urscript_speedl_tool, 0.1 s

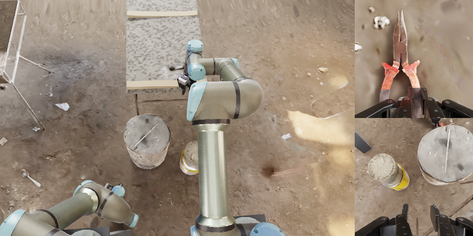R 96 1220 648, -7 95 -30, -83 11 54, 37. L -369 1843 189, -24 96 11, 45 1 89, 14. Camera 1866, 3 92 38, 100 -4 0

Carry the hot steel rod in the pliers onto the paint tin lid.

speedl(in_tool([0.000, 0.000, 0.000, 0.00, 0.00, 0.00]), a=5) # right
rq_move(146) # right
speedl(in_tool([0.005, -0.008, -0.017, 0.00, 0.00, 0.00]), a=5) # left
rq_move(255) # left
